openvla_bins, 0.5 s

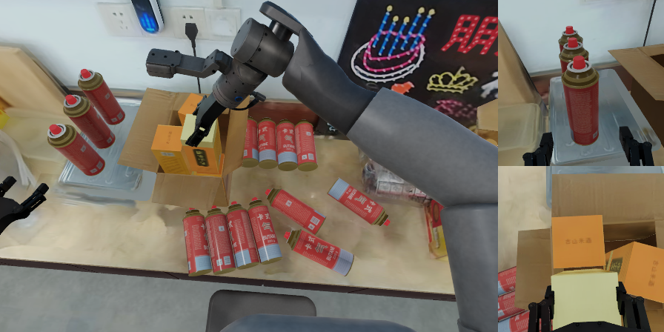R -119 -82 603, -55 34 76, 9 -88 46, 63. L -479 41 598, 21 -75 63, 98 19 -10, 71. Camera 837, 0 -47 -88

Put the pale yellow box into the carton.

128 141 151 128 128 128 97 128 128 128 128 128 128 255
